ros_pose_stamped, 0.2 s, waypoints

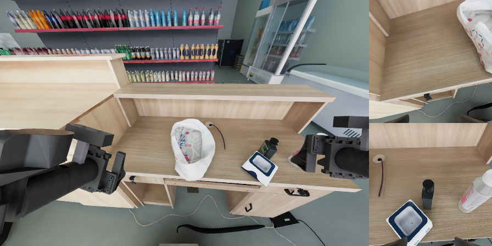R 401 -332 179, 80 -6 -60, -6 -100 2, 74. L 330 289 169, 75 -1 -66, -16 -97 -16, 74. Camera 185 42 493, 78 7 -62, 8 -100 -2
right_pose: {position: {x: 0.4011, y: -0.3321, z: 0.1790}, orientation: {x: 0.893, y: -0.022, z: 0.449, w: 0.024}}
right_gripper: {position: 0.0737}
left_pose: {position: {x: 0.3295, y: 0.2894, z: 0.1689}, orientation: {x: -0.905, y: 0.105, z: -0.411, w: 0.042}}
left_gripper: {position: 0.0739}

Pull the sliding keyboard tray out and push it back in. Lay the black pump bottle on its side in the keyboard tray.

right_pose: {position: {x: 0.4536, y: -0.3268, z: 0.1307}, orientation: {x: 0.889, y: -0.044, z: 0.455, w: 0.029}}
left_pose: {position: {x: 0.3321, y: 0.2738, z: 0.1246}, orientation: {x: -0.874, y: 0.189, z: -0.430, w: 0.125}}
